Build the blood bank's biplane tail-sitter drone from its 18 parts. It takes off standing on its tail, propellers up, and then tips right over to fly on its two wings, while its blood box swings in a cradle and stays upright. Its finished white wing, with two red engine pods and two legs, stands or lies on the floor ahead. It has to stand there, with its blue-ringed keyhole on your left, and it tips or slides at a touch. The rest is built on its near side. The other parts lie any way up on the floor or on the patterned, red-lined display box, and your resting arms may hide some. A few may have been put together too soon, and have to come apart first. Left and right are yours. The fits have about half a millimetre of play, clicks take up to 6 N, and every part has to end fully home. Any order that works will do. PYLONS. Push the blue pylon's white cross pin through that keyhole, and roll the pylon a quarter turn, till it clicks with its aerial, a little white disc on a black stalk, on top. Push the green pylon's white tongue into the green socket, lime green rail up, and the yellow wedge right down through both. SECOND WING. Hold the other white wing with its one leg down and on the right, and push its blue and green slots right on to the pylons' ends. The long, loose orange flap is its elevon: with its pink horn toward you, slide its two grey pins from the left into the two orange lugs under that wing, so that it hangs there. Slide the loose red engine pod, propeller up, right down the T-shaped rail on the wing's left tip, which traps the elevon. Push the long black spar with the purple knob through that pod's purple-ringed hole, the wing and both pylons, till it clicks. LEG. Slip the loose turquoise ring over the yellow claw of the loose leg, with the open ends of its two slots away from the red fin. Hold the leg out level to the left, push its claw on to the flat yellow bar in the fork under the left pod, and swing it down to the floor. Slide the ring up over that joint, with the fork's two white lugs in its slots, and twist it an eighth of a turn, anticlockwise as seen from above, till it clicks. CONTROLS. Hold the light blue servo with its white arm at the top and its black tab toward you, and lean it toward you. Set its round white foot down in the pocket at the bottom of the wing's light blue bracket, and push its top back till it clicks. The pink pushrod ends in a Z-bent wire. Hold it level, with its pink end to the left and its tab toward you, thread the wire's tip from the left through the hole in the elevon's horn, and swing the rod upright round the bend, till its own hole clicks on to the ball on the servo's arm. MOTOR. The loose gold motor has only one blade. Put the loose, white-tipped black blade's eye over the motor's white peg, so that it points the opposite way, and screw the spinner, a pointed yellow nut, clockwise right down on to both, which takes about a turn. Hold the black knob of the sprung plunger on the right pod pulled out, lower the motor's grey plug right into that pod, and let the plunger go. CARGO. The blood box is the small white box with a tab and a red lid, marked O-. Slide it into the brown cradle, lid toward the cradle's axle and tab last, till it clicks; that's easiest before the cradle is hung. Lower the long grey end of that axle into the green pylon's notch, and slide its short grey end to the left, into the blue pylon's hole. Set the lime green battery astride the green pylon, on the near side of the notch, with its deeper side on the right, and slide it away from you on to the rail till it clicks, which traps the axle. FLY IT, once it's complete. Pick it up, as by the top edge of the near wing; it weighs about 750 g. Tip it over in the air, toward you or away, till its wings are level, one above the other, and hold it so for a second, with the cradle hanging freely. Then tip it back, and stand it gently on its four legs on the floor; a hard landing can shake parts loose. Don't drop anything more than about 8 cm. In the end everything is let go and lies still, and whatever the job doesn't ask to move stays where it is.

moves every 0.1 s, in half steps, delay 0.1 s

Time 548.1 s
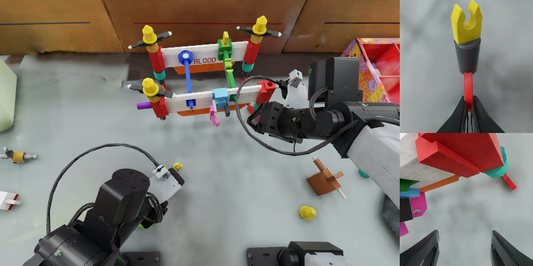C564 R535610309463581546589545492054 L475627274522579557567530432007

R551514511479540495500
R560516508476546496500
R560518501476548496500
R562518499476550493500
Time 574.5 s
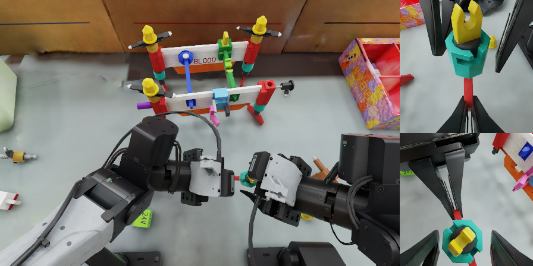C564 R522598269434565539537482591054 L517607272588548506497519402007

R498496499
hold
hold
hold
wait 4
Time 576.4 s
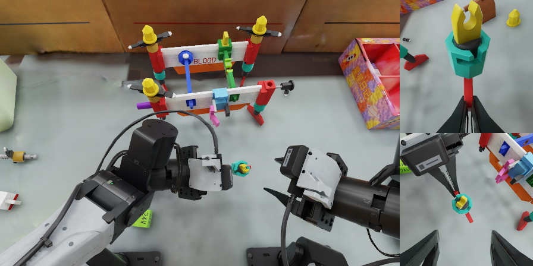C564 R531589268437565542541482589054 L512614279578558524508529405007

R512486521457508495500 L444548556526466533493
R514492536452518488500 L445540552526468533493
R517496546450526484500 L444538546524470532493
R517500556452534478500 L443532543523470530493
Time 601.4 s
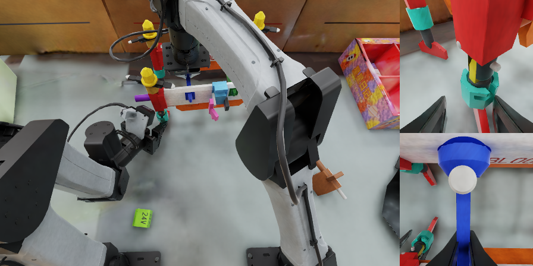C564 R490604342497597526599500511010 L470629322547533582586502450049

L521488498511520495500
L519496491505514496500
L513502492501508498500
L510506492498506499500
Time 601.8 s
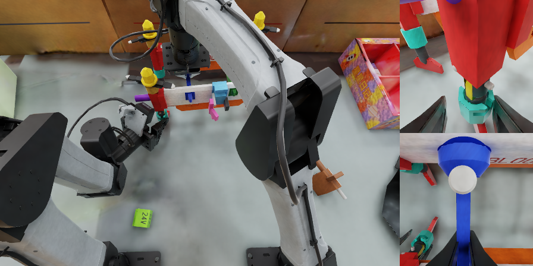C564 R490604342497597526599500511010 L472626323554527580582504443049

L507508493
L507508493
L506506495
L504504498
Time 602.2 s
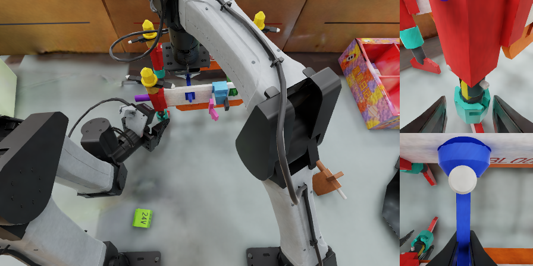C564 R490604342497597526599500511010 L472627323556527579581504442049

L502502497
hold
L504504501498498499500
L508506503495494497500
L506506502495494497500
L503502502495494497500
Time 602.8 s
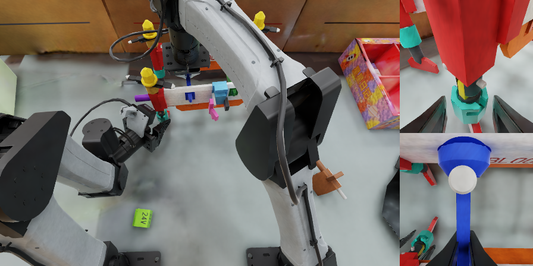C564 R490604342497597526599500511010 L473627323556527578581504441049

L496502502497494498493
L496502502497494498493
L496502502497494498500
L496502502497494498500
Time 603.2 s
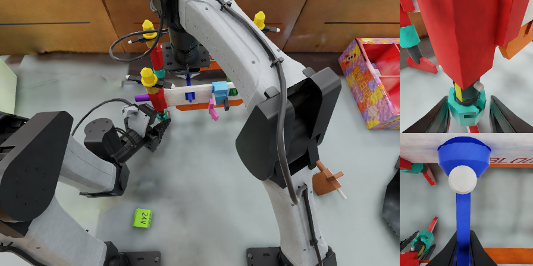C564 R490604342497597526599500511010 L474627323555527579581503442042

hold
hold
L501500498500500500487
L501500498500500500487
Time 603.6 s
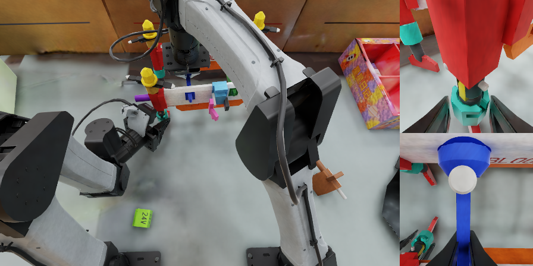C564 R490604342497597526599500511010 L473628323554528580583501444039

L501498498500500500494
hold
hold
hold
L500498500500500500469
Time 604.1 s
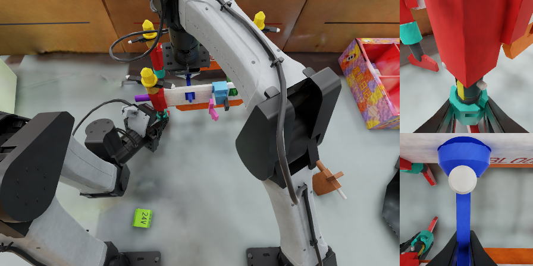C564 R490604342497597526599500511010 L473628323554528579583501444031

L500498500500500500469
L500498500500500500470
L500498500500500500470
L500500500500500500470
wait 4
L499494502500502503490
L499490502502504504490
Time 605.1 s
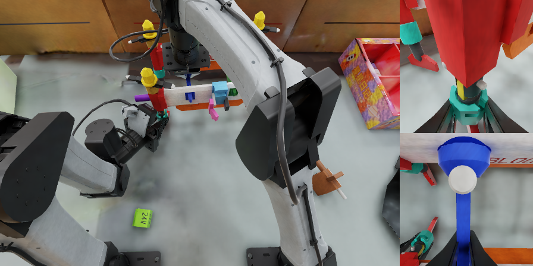C564 R490604342497597526599500511010 L473628323554528579583501444030

L499488502506502502490
L499488502509502497490
L501488498507504493490
L502486497505506489490
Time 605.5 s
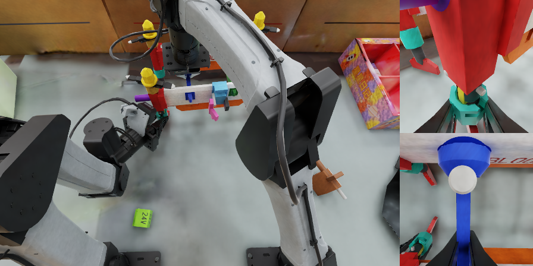C564 R490604342497597526599500511010 L473626323554526580582502443030

L504488498500512490490
L503488500496516492490
L502486501498518499490
L500482503500518503490
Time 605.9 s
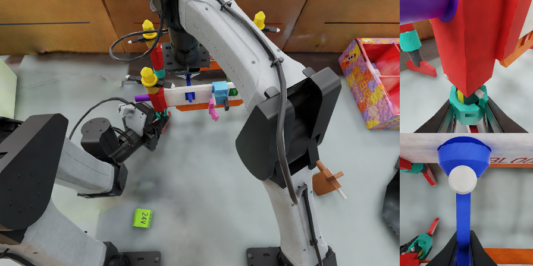C564 R490604342497597526599500511010 L474625322558525578580498440030

L500484500507514505490
L501488498509510504490
L501488498510504500490
L502484501511498495490
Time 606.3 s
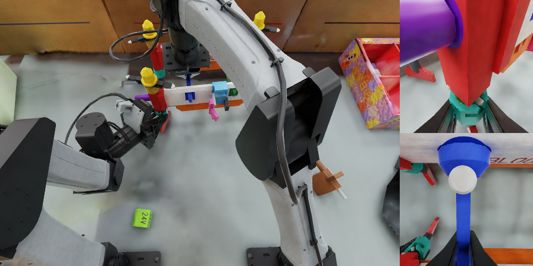C564 R490604342497597526599500511010 L474622323561524575578500437030

L502482501508500496490
L500482503503502500490
L498488503
L499488504
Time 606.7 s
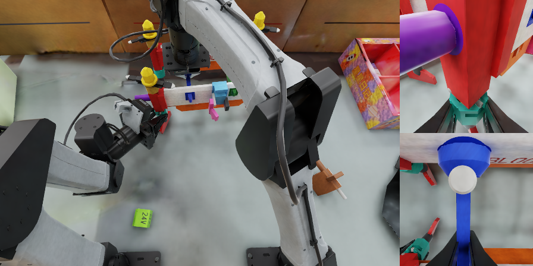C564 R490604342497597526599500511010 L474621322561523576578499438030

L498488506
L500488507507502500490
L500488507507502500490
L500488507507502500490
L500488507507502500490
L501488506506502502490
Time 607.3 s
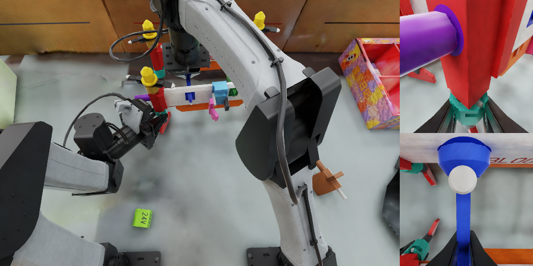C564 R490604342497597526599500511010 L474621322561523576578499438030

L502490504
L502494501
L502494501
L502494501
L502494501
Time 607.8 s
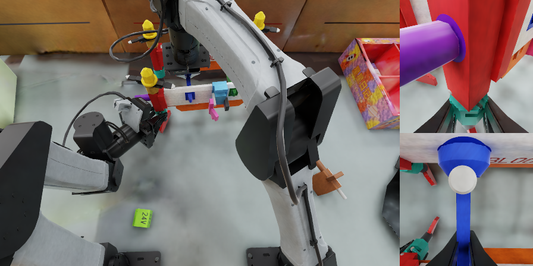C564 R490604342497597526599500511010 L474620323561523576578500438030

L502496501
L502496501
L502496501
L500496500
L500496500
L501496498
L503496500
L503496500
L502496501500490500490
L500498500499478502490
L499498502499466502490
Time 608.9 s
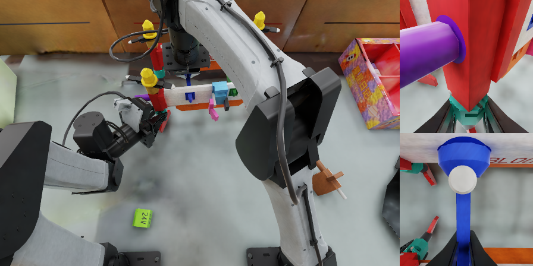C564 R490604342497597526599500511010 L474620323560523577579501438030

L497496500499460502490
L497496500498458499490
L496496499500460497490
L496496499502460497490
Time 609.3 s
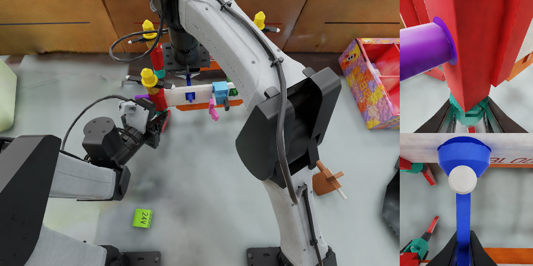C564 R490604342497597526599500511010 L474620323546526585588501452030

L496496499502460497490
L496496499503460495490
L496496499503460495490
L494494498503462495490
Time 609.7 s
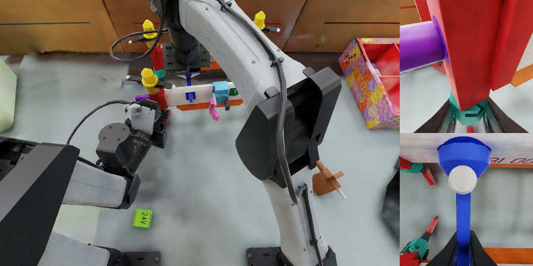C564 R490604342497596526599500511010 L474620323532526591594502467030

L494494498503462495490
L492494497503462495490
L492494497503460495490
L492496497503460495490
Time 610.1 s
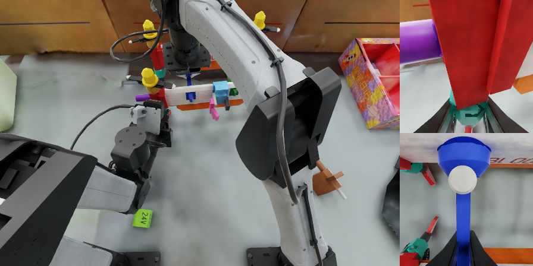C564 R491604342498596526599499511010 L474620323514525596599501485030

L493496500502460494490
L492496501502464494490
L493496500502466497490
L493498500502468497490
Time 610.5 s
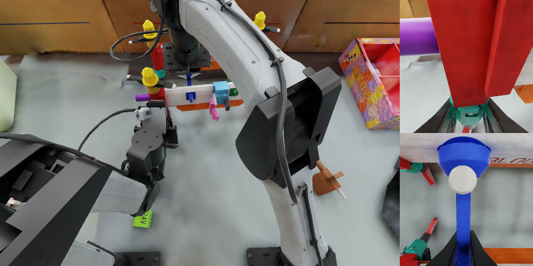C564 R491604342498597526599499511010 L473620323498525597600500502030

L493498500502468497490
L494498501502476497490
L496498499504484498490
L496498499504488498490
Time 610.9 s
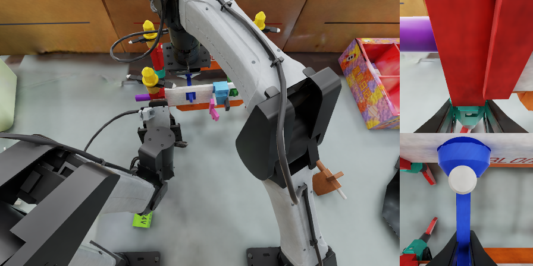C564 R491604342498597526599499511010 L473620323488526596599500512030

L496498499504490498490
L497498500504492498490
L497500500504492498490
L497498500504494498490
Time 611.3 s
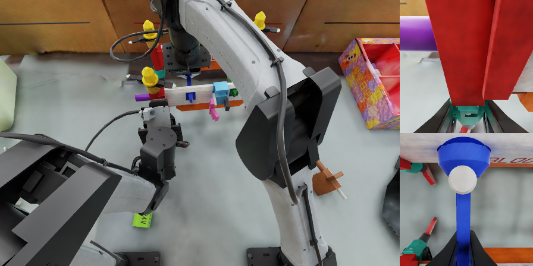C564 R491604342498597526599500511010 L473620323486525596599500514030

hold
hold
hold
L498498499501500498522
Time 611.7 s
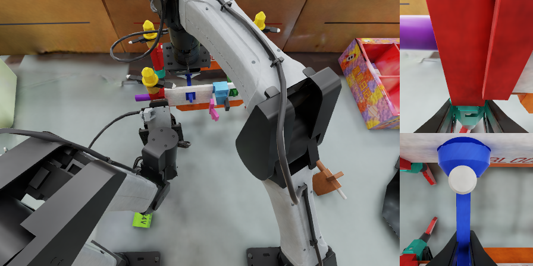C564 R490604342498597526599500511010 L473620323485524596599499516030

L498498499500500500522
L498500499500500500519
L493514495493498503500
L493514495493498503500
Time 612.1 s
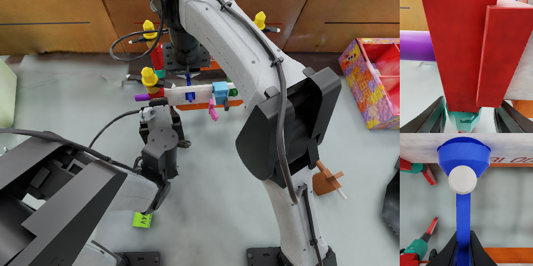C564 R490604342497597526599500510010 L474618324485522597599497516051

L493514495493498503500
L493512495493498503500
L493512495494498505500
L495512497494500505500
L495510497495500504500
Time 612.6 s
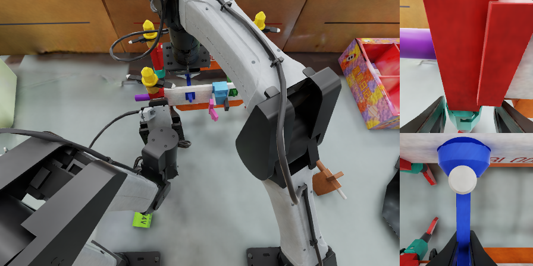C564 R490604342497597526599500510010 L474618324485522596599497516051

L495508497
L498506496
L500504497
hold
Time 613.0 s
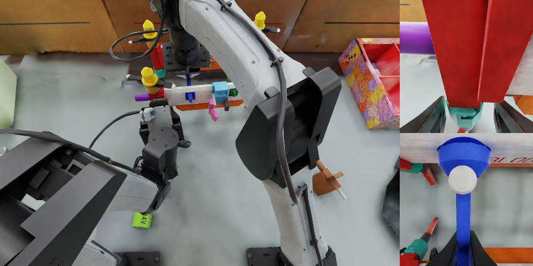C564 R490604342497597526599500510010 L473619324485524596599498516051

hold
L501498484
L503494471
L503490458
L503492453
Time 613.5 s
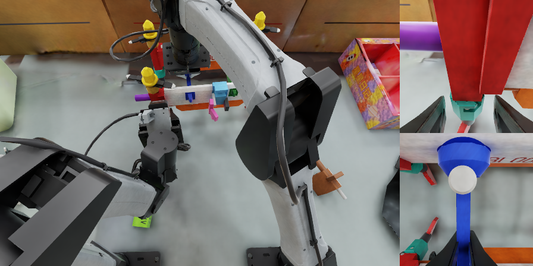C564 R490604342497597526599500510010 L474618321486524596599498515051

R500500497 L500496454
R499502494 L498500457
R499502494 L497500469498494499500
R500502493 L497502473498494499500
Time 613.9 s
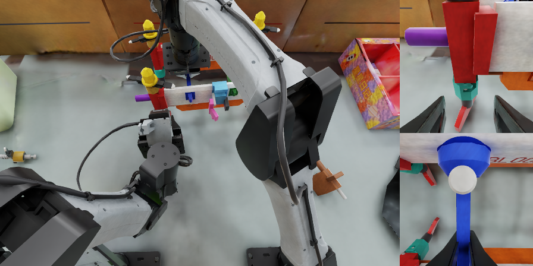C564 R490604342497596526599500510010 L475616314487523596599498513051

R503502492 L494504477497494500500
R503504492 L496504475
R503504492 L496504478
R503502492 L497506481
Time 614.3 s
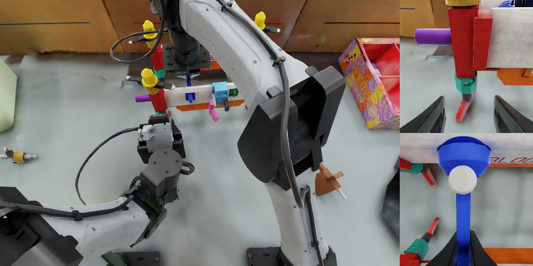C564 R490604342497596527599500510010 L476615311487523596599498514051

R502504490 L495508487
R502504487 L494508491
R501506484 L493506495
R503506482 L495506497
